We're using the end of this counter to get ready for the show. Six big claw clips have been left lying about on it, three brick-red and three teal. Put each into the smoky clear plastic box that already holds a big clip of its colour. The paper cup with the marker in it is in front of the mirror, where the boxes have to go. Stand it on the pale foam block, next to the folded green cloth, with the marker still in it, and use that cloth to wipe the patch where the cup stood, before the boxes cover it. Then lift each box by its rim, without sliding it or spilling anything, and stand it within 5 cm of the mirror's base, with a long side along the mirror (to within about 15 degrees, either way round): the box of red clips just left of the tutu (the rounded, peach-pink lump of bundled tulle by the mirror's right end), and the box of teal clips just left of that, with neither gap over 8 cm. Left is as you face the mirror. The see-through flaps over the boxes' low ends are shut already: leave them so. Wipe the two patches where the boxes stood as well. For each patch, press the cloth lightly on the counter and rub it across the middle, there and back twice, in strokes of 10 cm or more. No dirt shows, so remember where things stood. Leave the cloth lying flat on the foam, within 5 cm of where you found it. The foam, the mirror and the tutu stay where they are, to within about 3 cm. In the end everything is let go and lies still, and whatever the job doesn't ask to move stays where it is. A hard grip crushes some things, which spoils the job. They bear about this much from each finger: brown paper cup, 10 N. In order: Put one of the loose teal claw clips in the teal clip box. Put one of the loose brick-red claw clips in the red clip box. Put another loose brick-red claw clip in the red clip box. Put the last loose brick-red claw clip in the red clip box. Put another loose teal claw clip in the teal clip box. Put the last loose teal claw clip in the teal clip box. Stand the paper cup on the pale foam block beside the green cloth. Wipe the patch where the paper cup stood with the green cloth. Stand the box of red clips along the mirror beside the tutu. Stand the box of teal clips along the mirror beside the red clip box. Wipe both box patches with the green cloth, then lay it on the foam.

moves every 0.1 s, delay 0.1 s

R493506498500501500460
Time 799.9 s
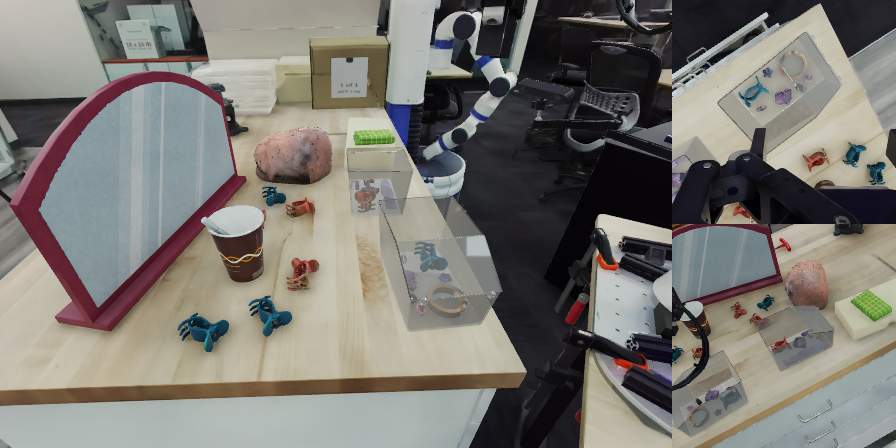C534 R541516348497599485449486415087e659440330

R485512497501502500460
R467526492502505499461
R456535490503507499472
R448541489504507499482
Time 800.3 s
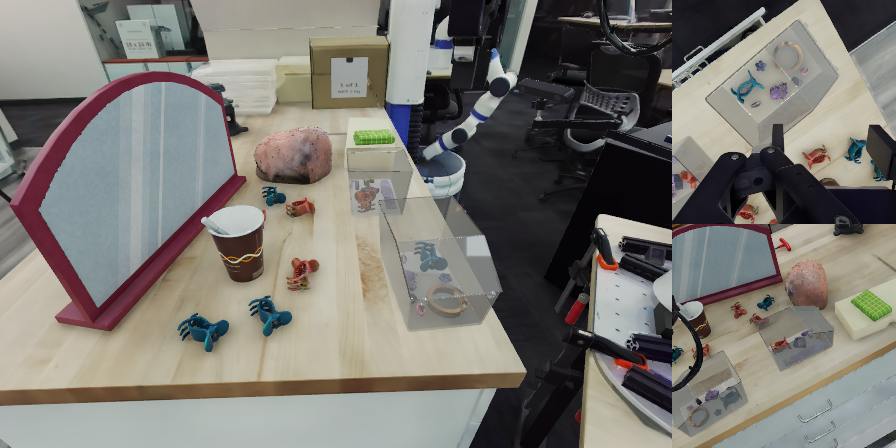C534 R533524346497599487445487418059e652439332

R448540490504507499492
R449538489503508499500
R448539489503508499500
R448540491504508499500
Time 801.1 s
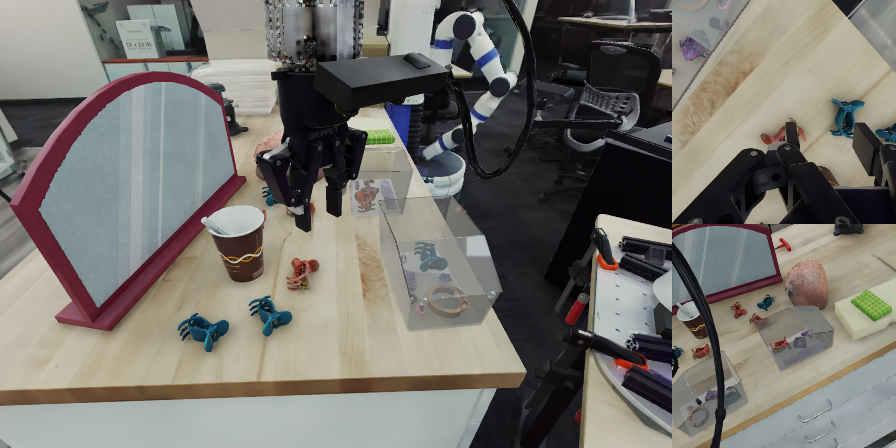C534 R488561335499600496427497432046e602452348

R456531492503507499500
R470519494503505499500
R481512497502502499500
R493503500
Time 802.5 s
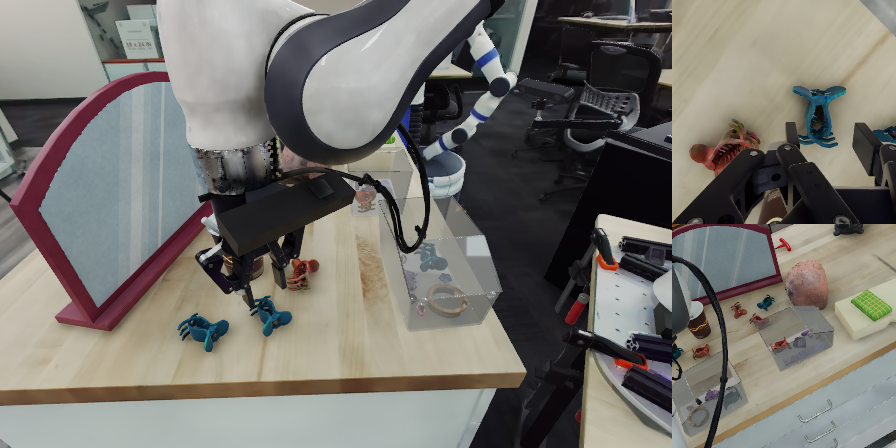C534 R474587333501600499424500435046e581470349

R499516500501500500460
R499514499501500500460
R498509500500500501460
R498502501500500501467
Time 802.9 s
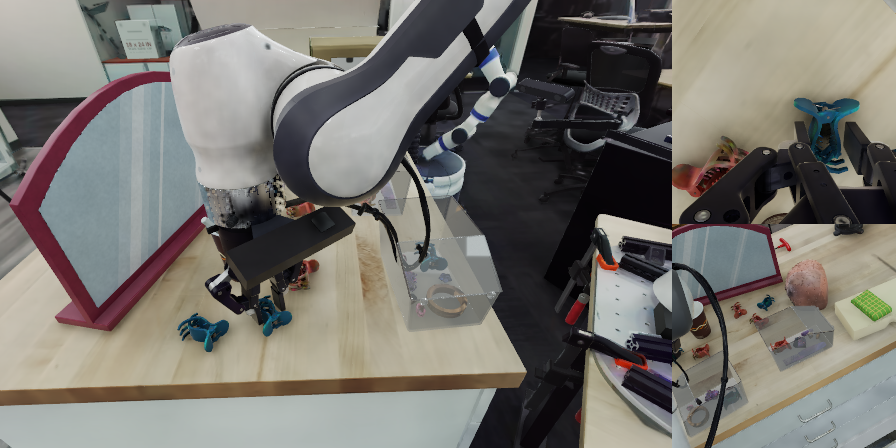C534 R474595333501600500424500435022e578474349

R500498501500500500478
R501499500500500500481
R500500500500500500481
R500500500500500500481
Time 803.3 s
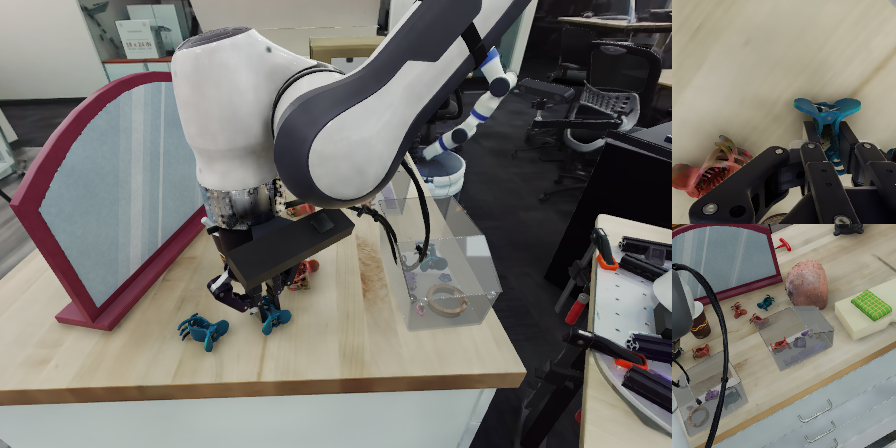C534 R473595333501600500424500435019e579473349

R500491500
R500482500
R507462502500502500490
R514449503499504500490
R530448510499508499490
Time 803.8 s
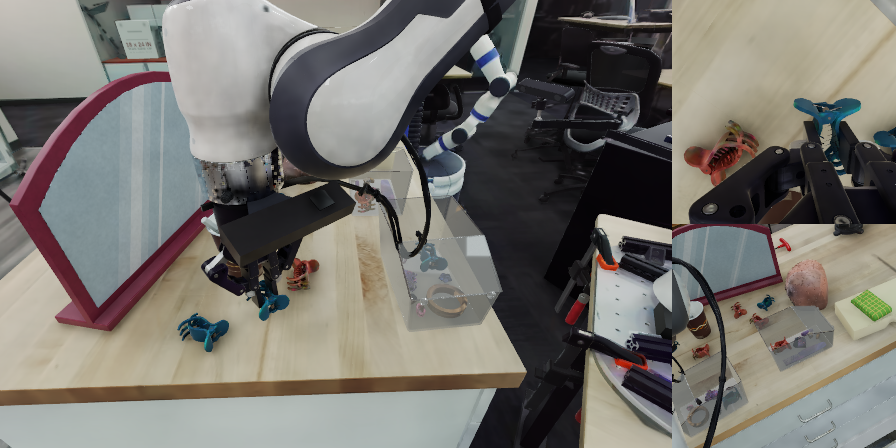C534 R474584334500600500423500436019e583468349

R542455514499511499490
R551468517500513500490
R555472518500514501490
R557479518500515501490
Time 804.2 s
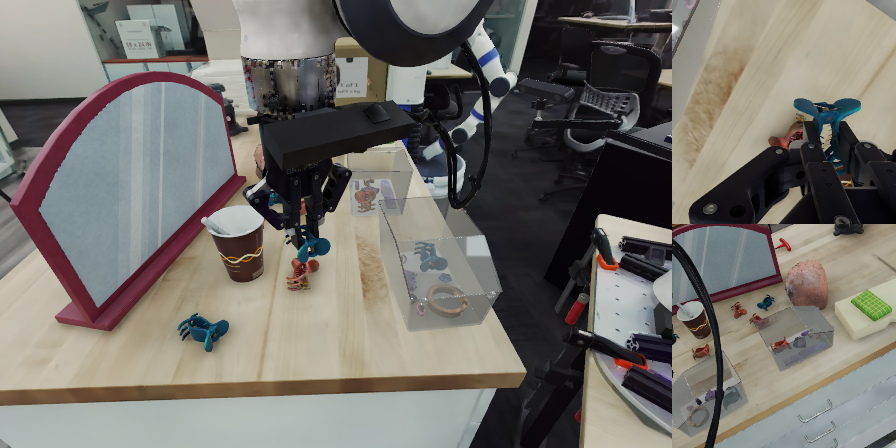C534 R495564341501600500412501453019e604451347

R558483520499515500490
R559490521499516500490
R559493521500516501490
R553498519500514501490
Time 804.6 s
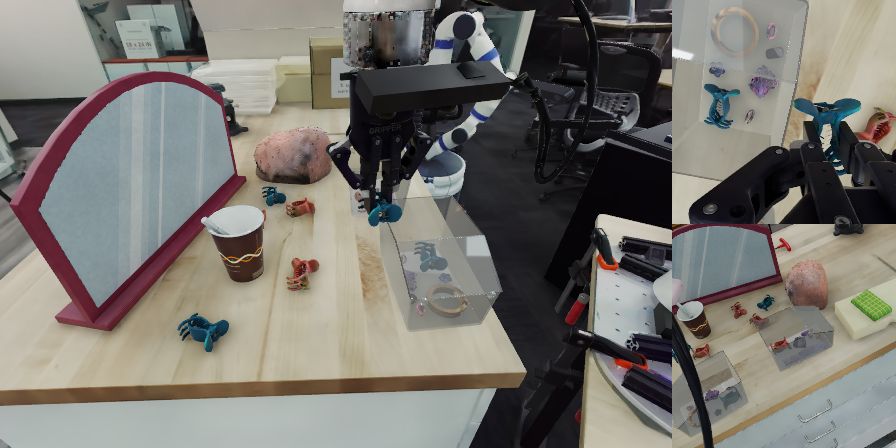C534 R519559350501600500403501475019e625441342

R547500515500513501490
R531501511499509500490
R520501507500505500490
R507500502
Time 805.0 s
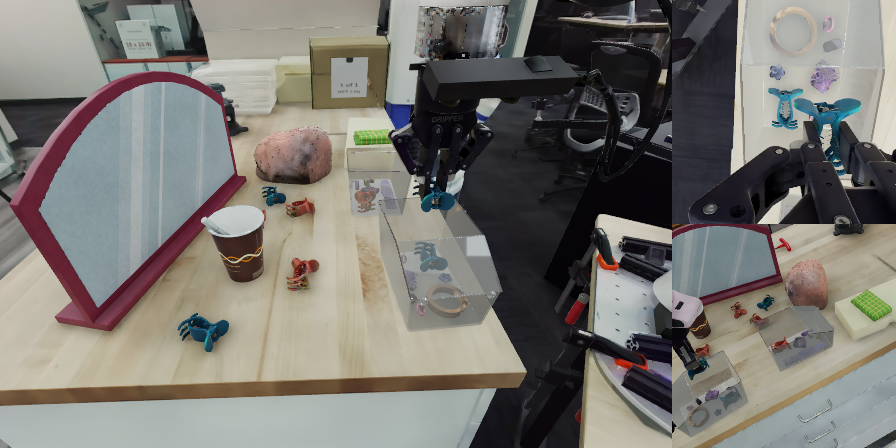C534 R534559355501600500401501488019e638439338

hold
hold
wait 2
R498510501
R497521502
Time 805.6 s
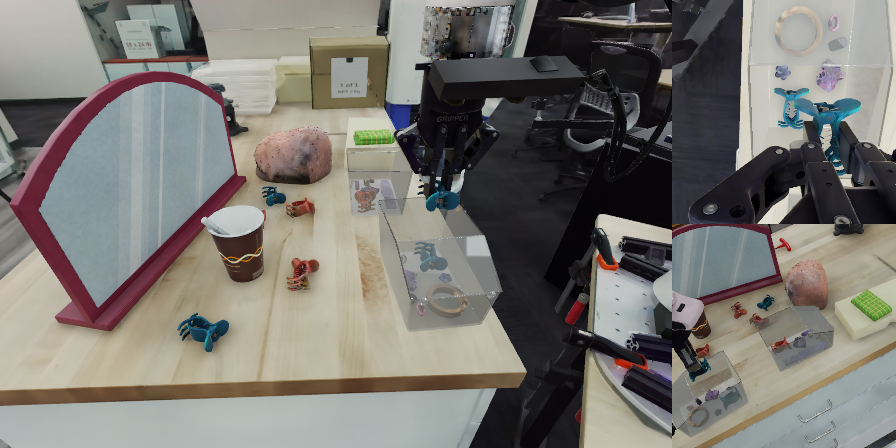C534 R534559355501600500401501489019e638439338

R498542498
R499553493
R500550490
R499540491
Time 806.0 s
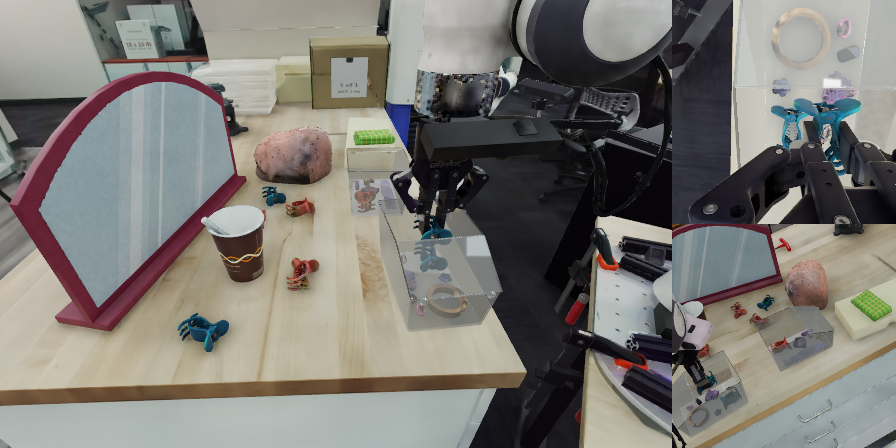C534 R534576353501600499401501489019e629440341

R499524496
R500517498
R500507500
R500502500
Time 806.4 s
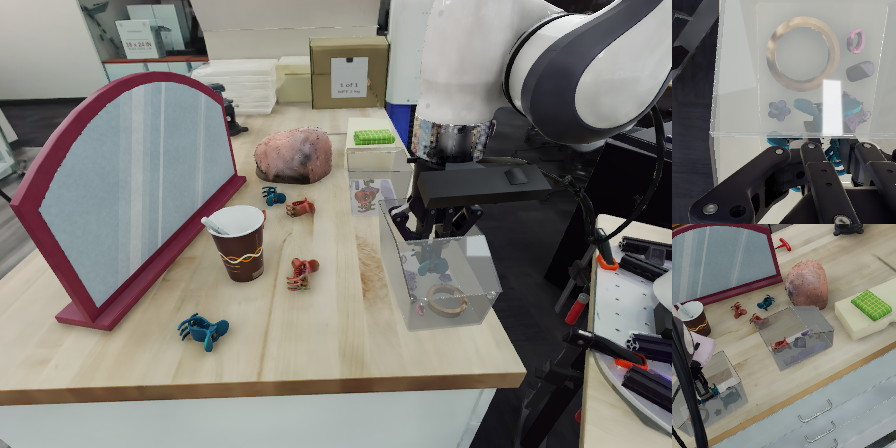C534 R534586351501600499401501489019e621442344

hold
hold
R500490501500500500514
R500480501500500500508
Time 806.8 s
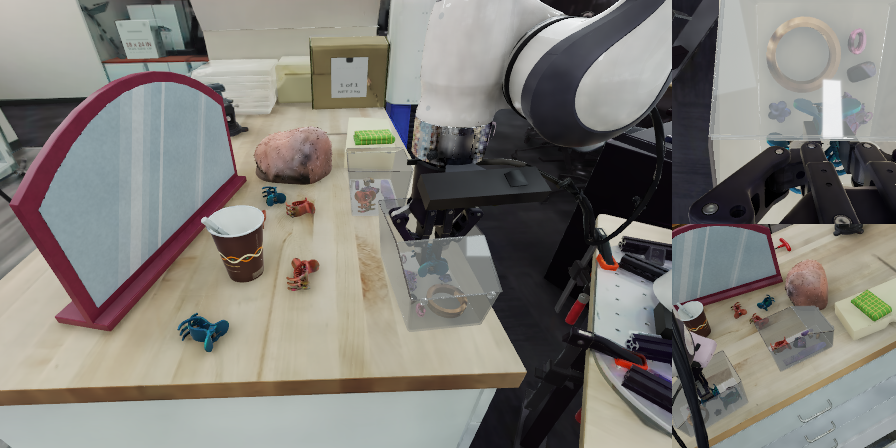C534 R534585352500600500401500489019e623441343

R500459505500500500508
R500446508
R487449506501500500500
R475461501503500501500
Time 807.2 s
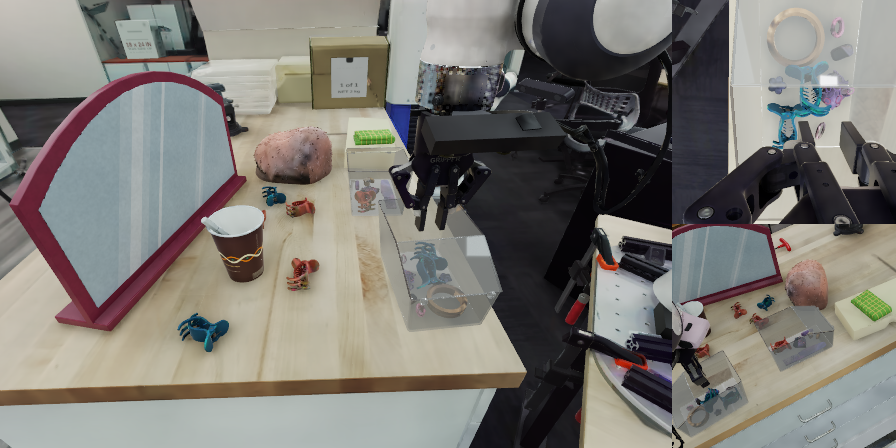C534 R533568354499600501401499489027e631440340

R452484493507501504519
R439494490510501506519
R433509487511501506516
R434517490511502506506
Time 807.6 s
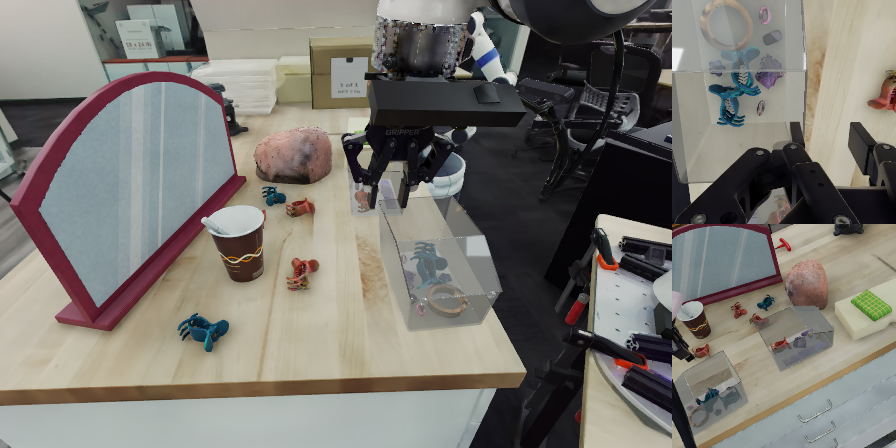C534 R513561351492599511401493489043e624441342

R442524492510502505500
R449527491509501505500
R467520497506501503500
R479512499504501502500
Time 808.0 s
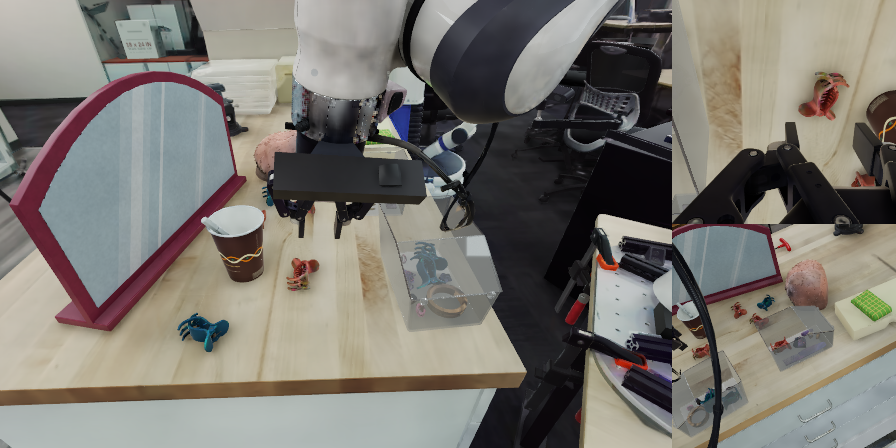C534 R491571347486596524401488490046e604450347

R492503500
R497501499
hold
hold
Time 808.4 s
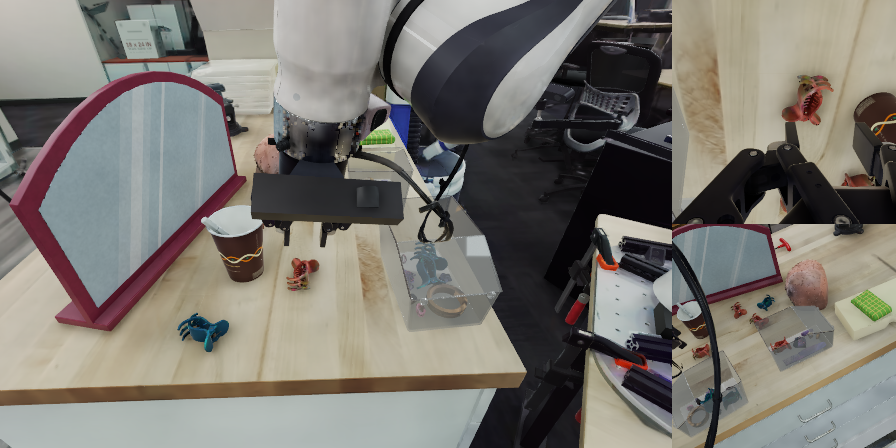C534 R487572347485595526401487491046e599452347

hold
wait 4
R498508503
R496516505500501500500
R492533510500502500500
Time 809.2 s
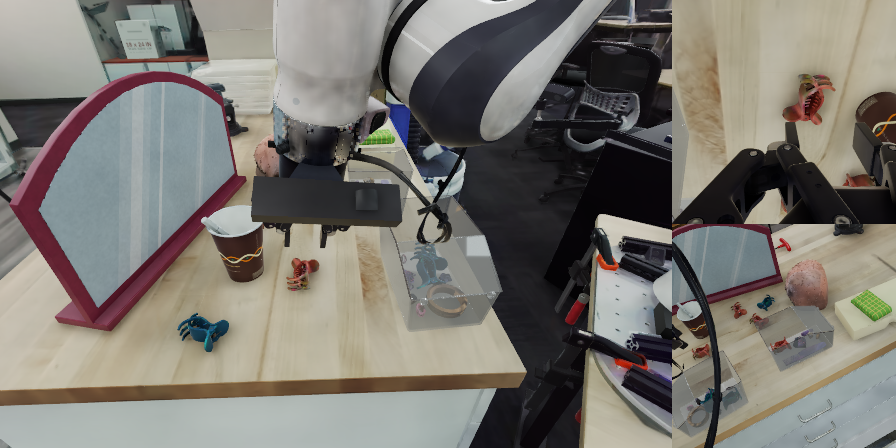C534 R487576348485595526401487491046e597455348

R490543513500502501500
R491540511
R493529508
R495515504500500500460
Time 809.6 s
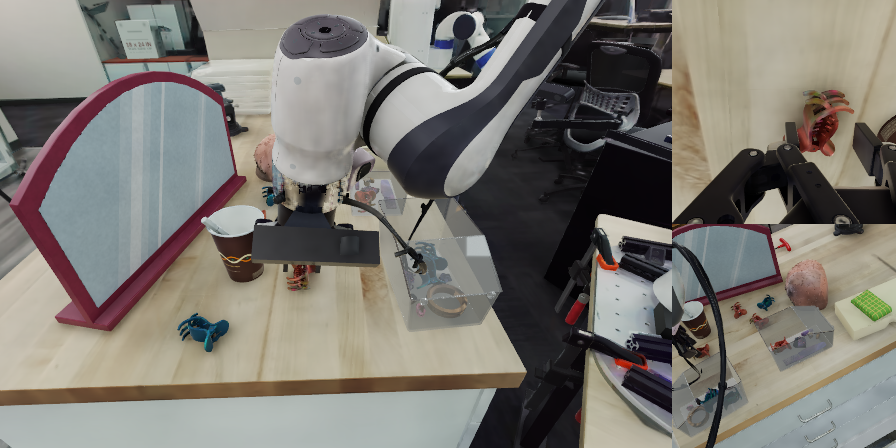C534 R484591352485595527401487493046e589461350

R496512503500500500460
R498507502499500500460
R499501501500500501467
R500498499500500501477
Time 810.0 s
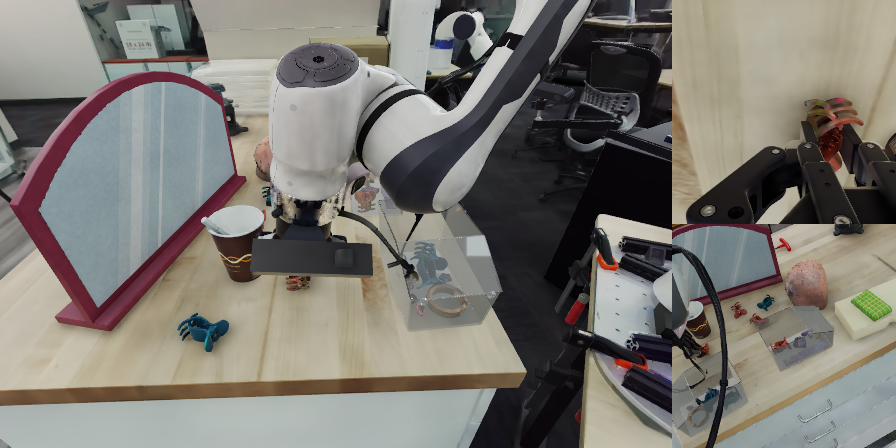C534 R483595354486595527401487493022e586464350

R501499499500500500478
R501500500499500500478
hold
hold
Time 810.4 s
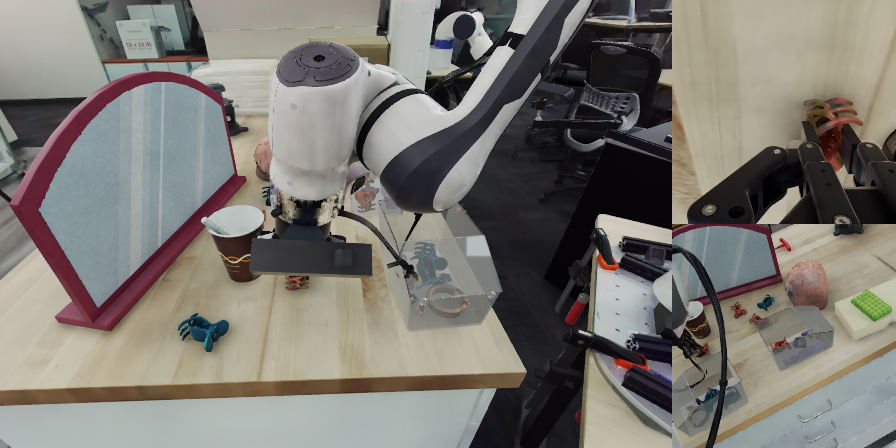C534 R483595354485595527401487493021e586464350

hold
hold
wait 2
R502492497
R503484495
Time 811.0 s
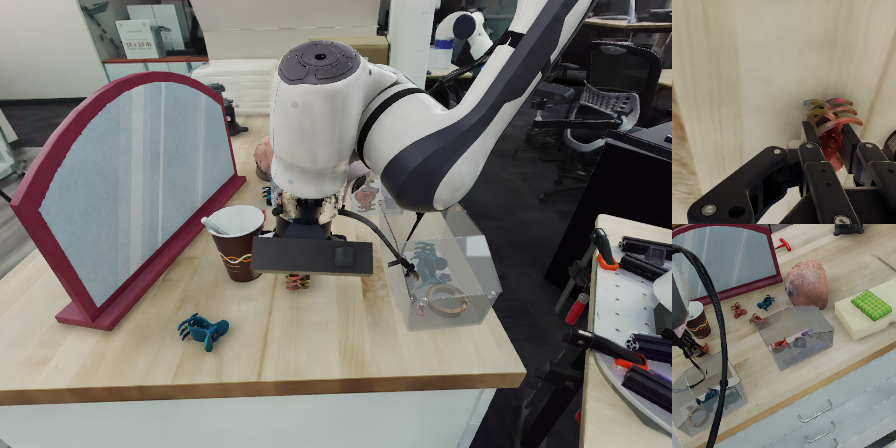C534 R483594353485595526401487493021e587463350

R509464498
R515451502499501499490
R522450520497501498490
R526457534495500497490
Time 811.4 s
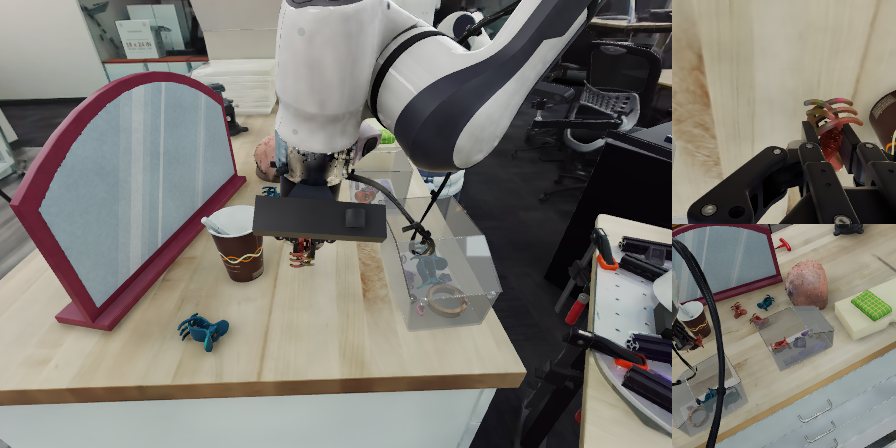C534 R488576355486596525401487494021e598454350

R526469547494500496490
R525472548494501496490
R525477548494501496490
R526480550494500497490
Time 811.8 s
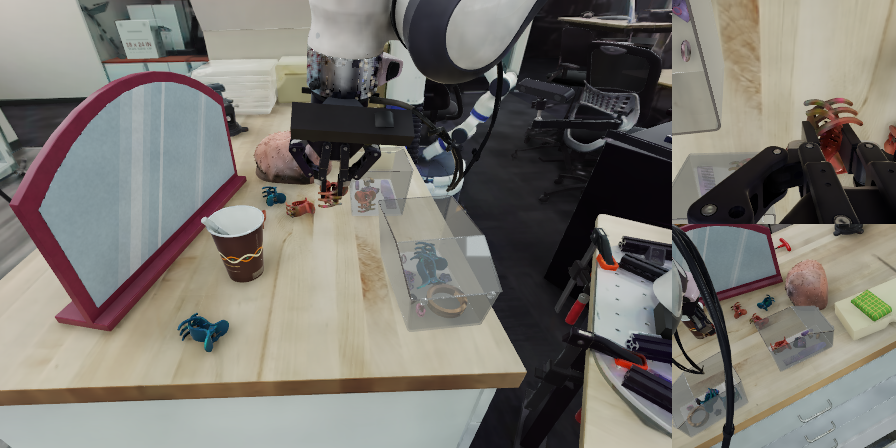C534 R499564376492598517400492497021e610447352

R527486552494500497490
R527488552494501497490
R526491552493501497490
R526492554493500496490
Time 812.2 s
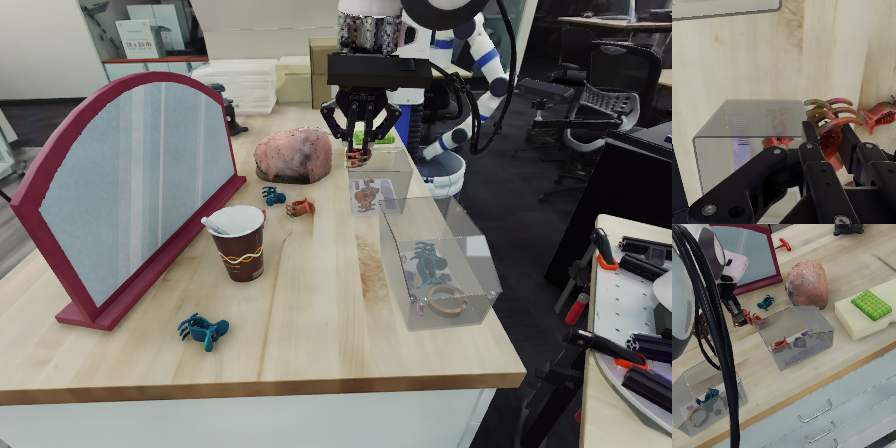C534 R511559398496600508400496499021e616445356

R523496548494500497490
R518499541495500497490
R512501527496500498490
R507499518
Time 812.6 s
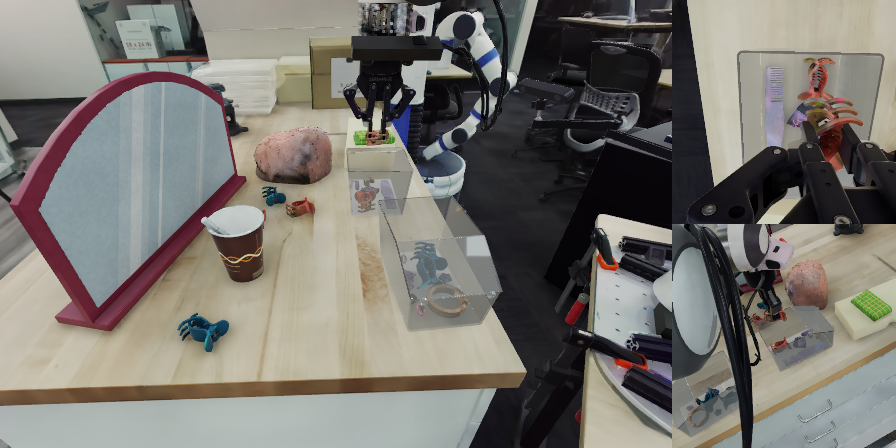C534 R519559415499600501400499499021e617446360

R502498507
hold
hold
hold
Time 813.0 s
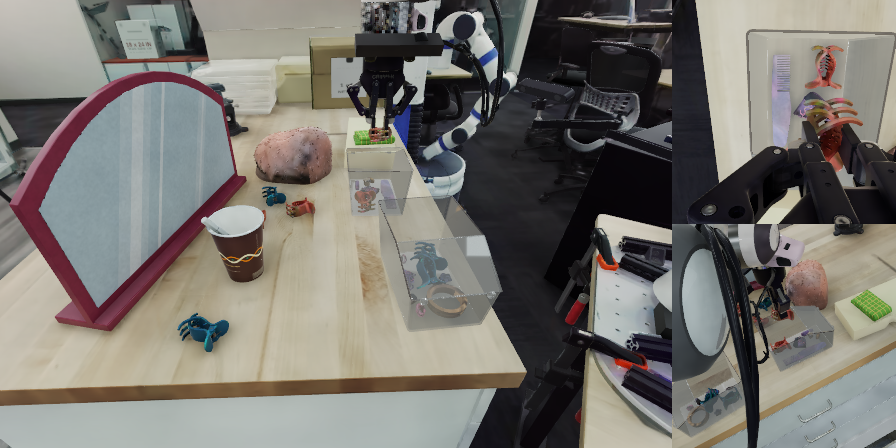C534 R521558418500600500400500499021e616446362

R499509500
R498519500
R498540505
R498551511
R499548513
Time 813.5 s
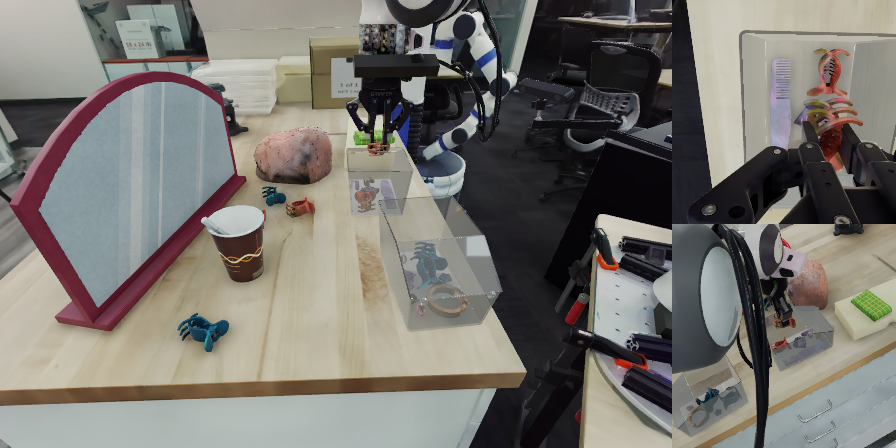C534 R521572419500600499400500499021e612449365

R498537511
R498520506
R498514503
R499506501
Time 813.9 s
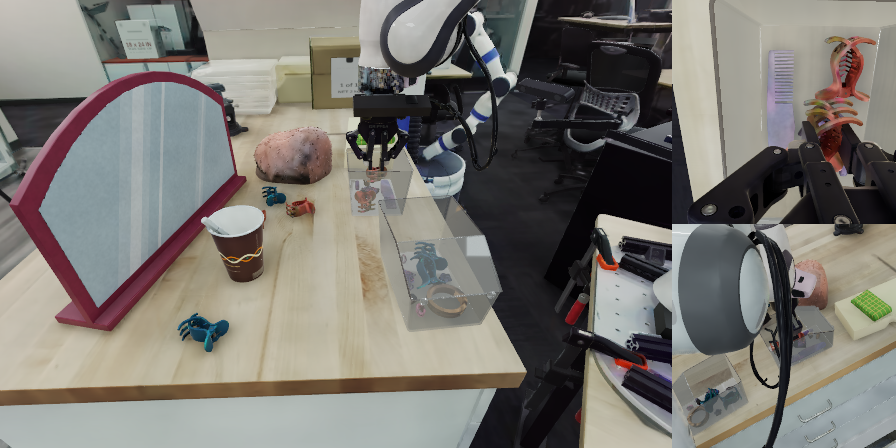C534 R520584421500600499400500499021e607454370

R499502502
hold
hold
hold
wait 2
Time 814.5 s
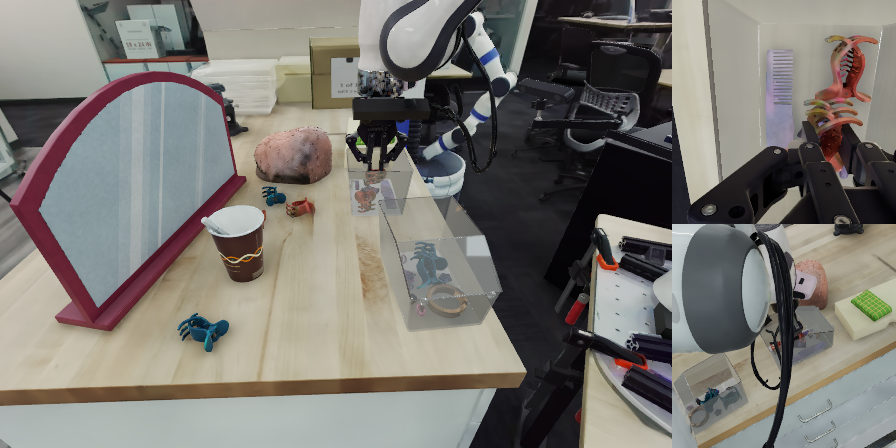C534 R520584422500600499400500499021e606454371

hold
R500491499500500500514
R500482498499500500508
R501461492499500500508
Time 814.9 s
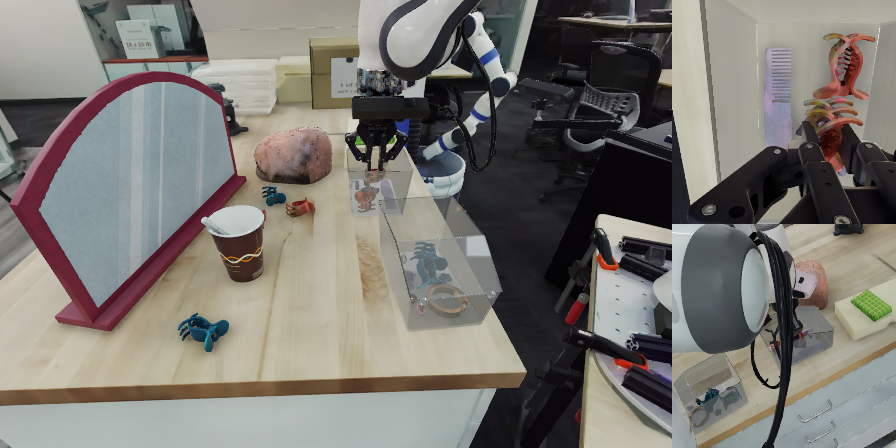C534 R520581422500600500400500499027e608453369

R501449488
R488452484498511500500
R474464483496522500500
R456483485495531500517
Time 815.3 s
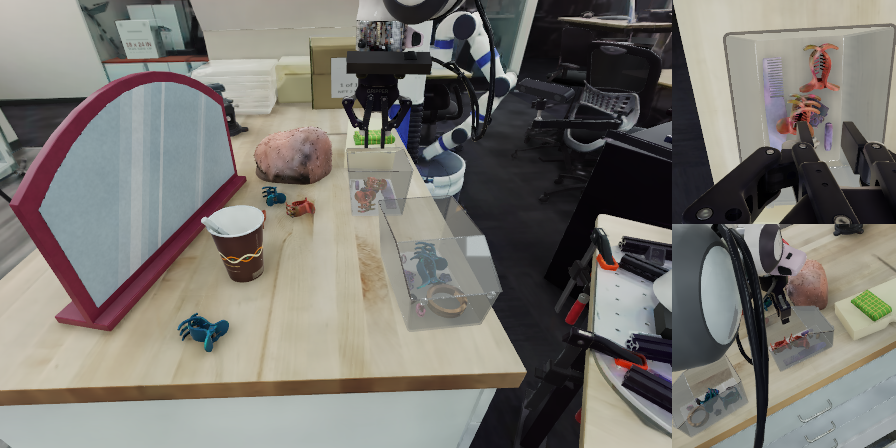C534 R517564418499600498401499511029e612449364

R450491486495537501517
R447506487495538502514
R447516485495538502500
R453525488496534503500
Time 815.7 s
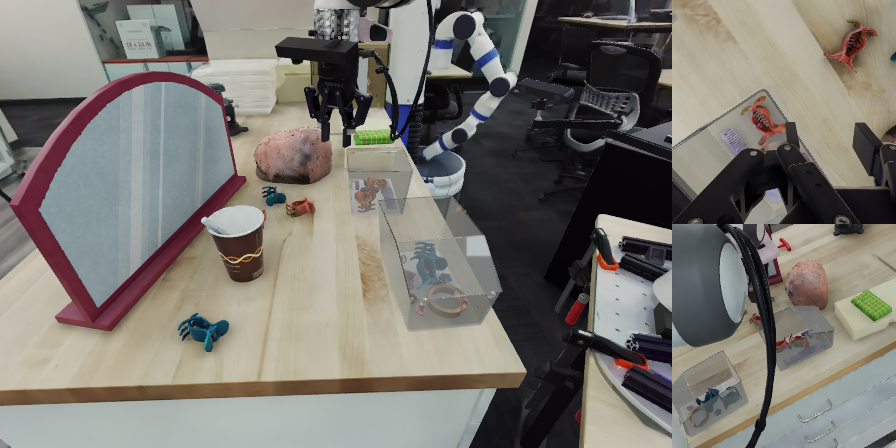C534 R493563410493600493426500567046e600457366

R458527490497530503500
R473519494498520502500
R483511496499512501500
R494502499499506501500
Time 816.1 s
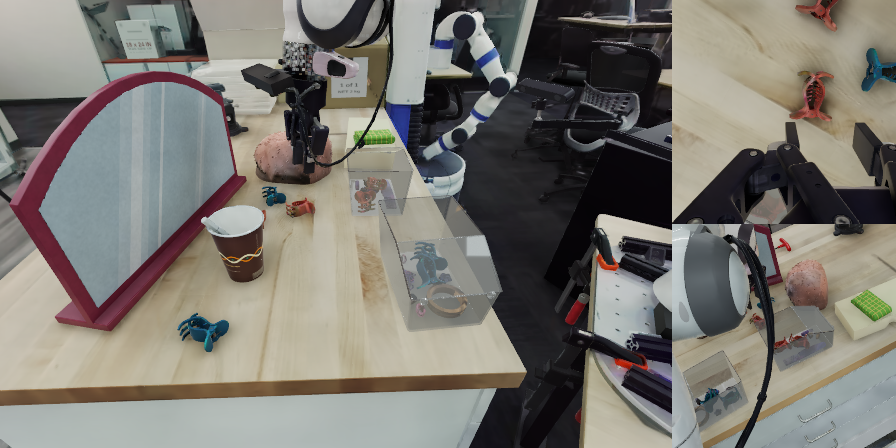C534 R481572408489599493449500586046e592464368

hold
hold
hold
hold
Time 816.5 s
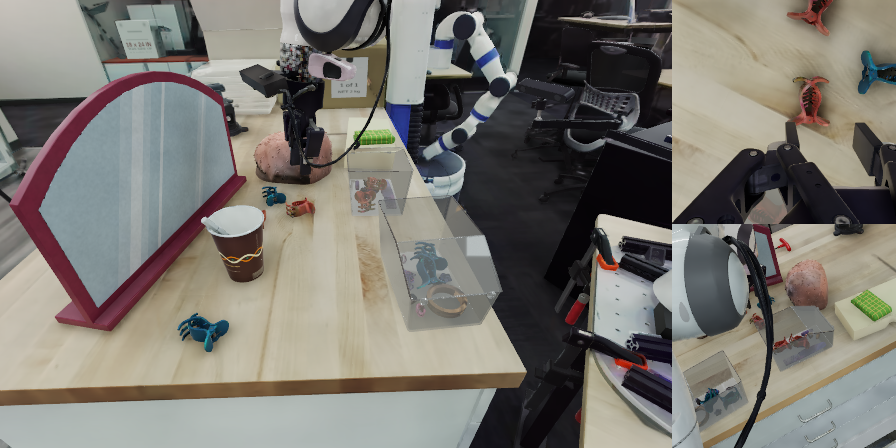C534 R480572407488599493452500588046e591465367

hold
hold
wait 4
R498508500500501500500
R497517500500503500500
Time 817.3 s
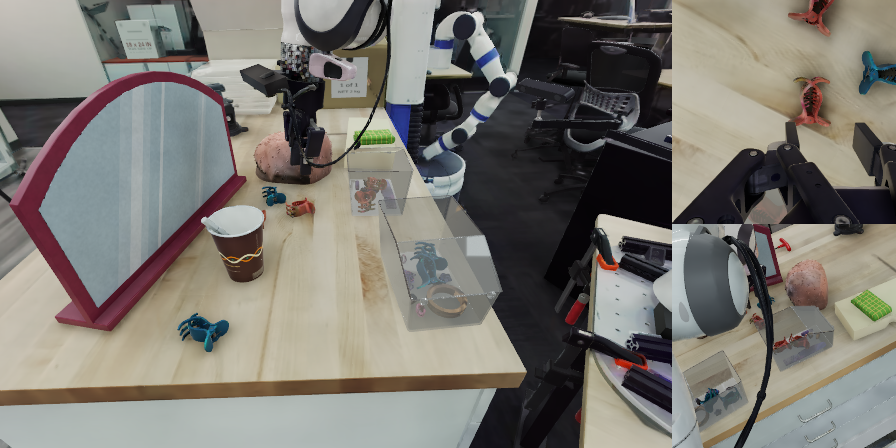C534 R480573407487599493453500588046e590466368

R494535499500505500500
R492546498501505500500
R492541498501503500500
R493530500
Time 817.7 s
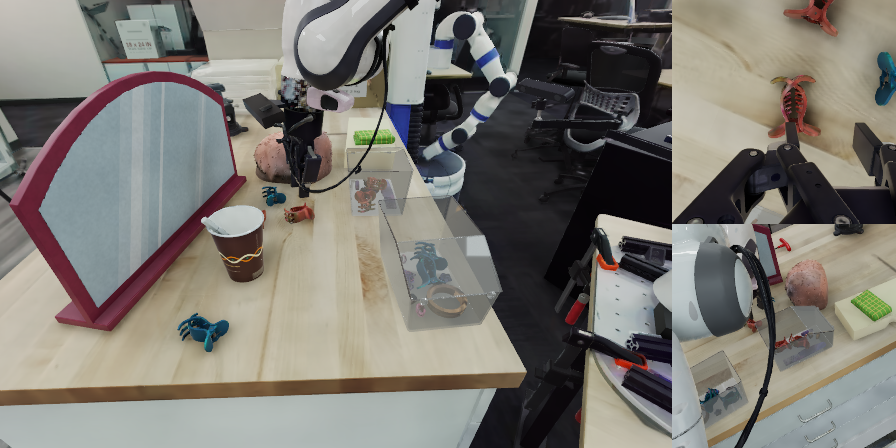C534 R478587406487599493457501591046e586470369

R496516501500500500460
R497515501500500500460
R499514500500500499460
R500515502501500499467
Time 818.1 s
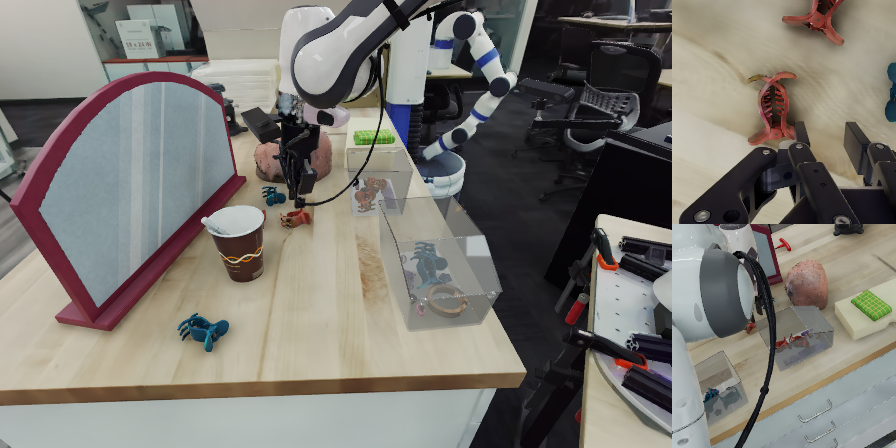C534 R477591405486599493458501591022e584474369

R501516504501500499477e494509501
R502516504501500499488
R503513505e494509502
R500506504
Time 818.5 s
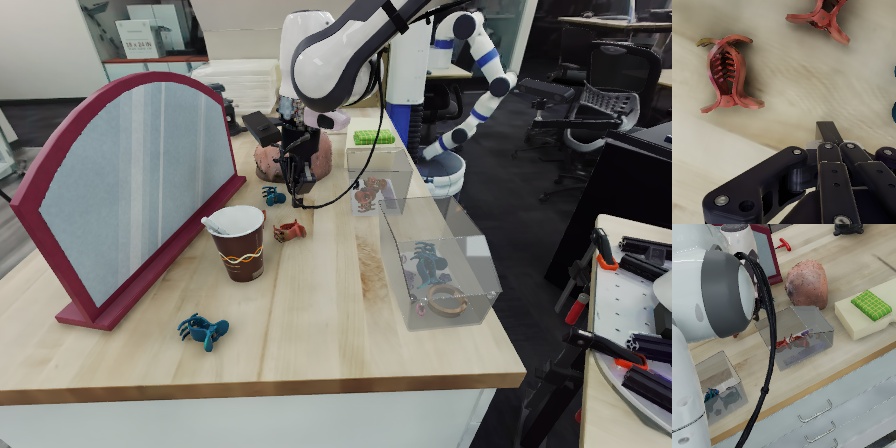C534 R477594406487599493458501591000e583474369

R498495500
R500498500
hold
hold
